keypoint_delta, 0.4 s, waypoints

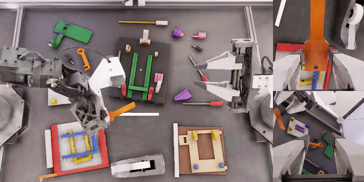R 148 486 188, -98 17 4, -7 -60 79, 29. L -75 633 125, 38 90 -23, 33 -36 -87, 32. Camera 798, 1 96 30, 100 -1 0

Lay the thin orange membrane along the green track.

R491489499503507508500504494 L493497515513491502523487477
